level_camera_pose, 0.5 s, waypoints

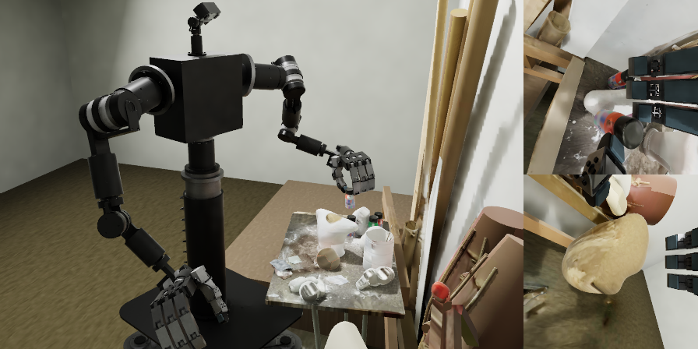R -133 799 1031, 58 77 -28, 52 -8 85, 114, tips -112 -40 144, -161 -173 131, -137 -196 130, -110 -215 123. L 370 753 1851, 9 99 -10, 66 -13 -74, 29, tips -109 65 132, -105 108 130, -75 118 127, -52 137 120. Base. Head 28 52. Camera 895, 0 34 94, 100 0 0
R467700508558577472552492585114t500500500i500500500m500500500r500500500 L592688713509599490566487426029t500500500i500500500m500500500r500500500 B500500500 E500500

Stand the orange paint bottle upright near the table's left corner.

Rm501501500 L560703722498600497549498413028t498500500i501499501 B500500502
